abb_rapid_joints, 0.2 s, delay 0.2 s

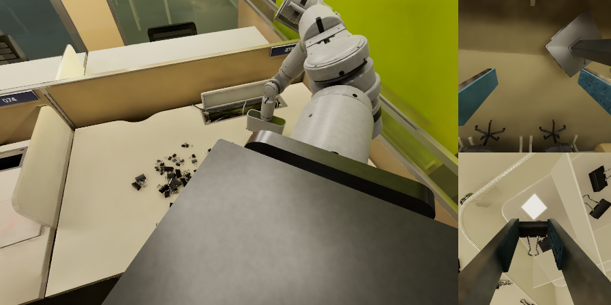R joints -33 20 -34 -66 115 26 74, 202 -711 51, 0 0 -100, -100 -2 0, 31. L joints -142 -67 123 -107 -64 131 -15, 414 411 400, -4 -5 -100, -66 -74 6, 94. Torso joints 425. Base. Head -63 52. Camera 28 -58 861, 29 -53 -80, -89 -46 -2
T_ROB_R: MoveAbsJ [-33.0,20.4,-34.5,-66.1,115.0,26.2,73.8], vmax, fine, tool0;
T_ROB_R: g_MoveTo 30.9;
T_ROB_L: MoveAbsJ [-142.5,-66.7,123.4,-107.4,-63.9,131.1,-15.4], vmax, fine, tool0;
T_ROB_L: g_MoveTo 94.0;
Set_torso [424.7];
Set_base [0.0,0.0,0.0];
Set_head [-63.0,51.9];

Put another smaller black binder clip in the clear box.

T_ROB_R: MoveAbsJ [-37.5,22.3,-32.4,-63.3,118.0,24.6,71.2], vmax, fine, tool0;
T_ROB_R: g_MoveTo 19.5;
